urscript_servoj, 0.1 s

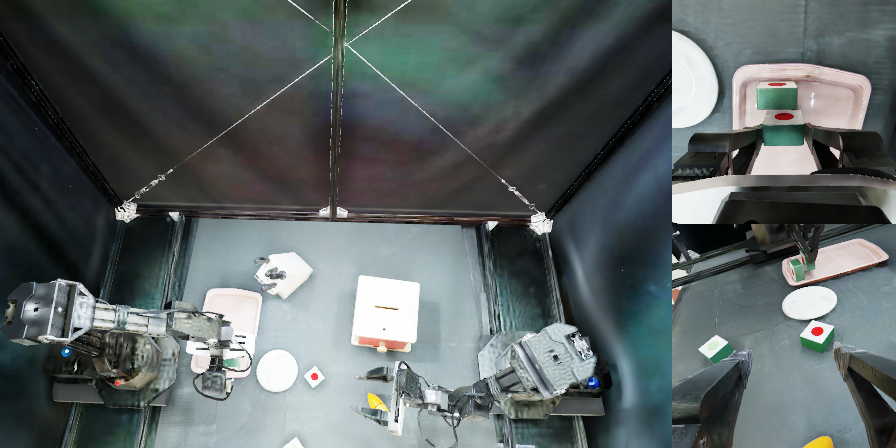R joints 24 11 60 36 -64 1, -63 -68 105, 13 97 -22, 97 -17 -19, 59. L joints 7 -9 51 1 50 94, 37 244 45, 0 4 -100, -1 100 4, 36. Camera -216 -2 1261, 44 -1 -90, 2 -100 2
servoj([0.4272, 0.1987, 1.0554, 0.6338, -1.1114, 0.0184]) # right
rq_move(0) # right
servoj([0.1173, -0.1520, 0.8899, 0.0176, 0.8712, 1.6466]) # left
rq_move(100) # left

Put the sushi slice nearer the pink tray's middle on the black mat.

servoj([0.1210, -0.1881, 0.8024, 0.0164, 0.9735, 1.6523]) # left
rq_move(174) # left
